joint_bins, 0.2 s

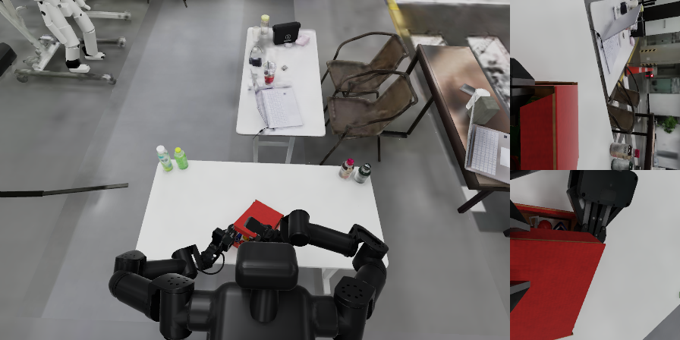R joints -50 -35 70 -124 -82 66 -41, 359 23 162, 43 42 -80, 85 -49 20, 49. L joints -35 57 -96 -103 49 -25 32, 411 119 96, 83 -49 -29, -51 -86 -1, 3. Camera -103 28 1376, 55 1 -84, 3 -100 1

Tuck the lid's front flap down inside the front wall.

129 130 126 125 117 131 115 116 128 128 128 128 128 128 128 0
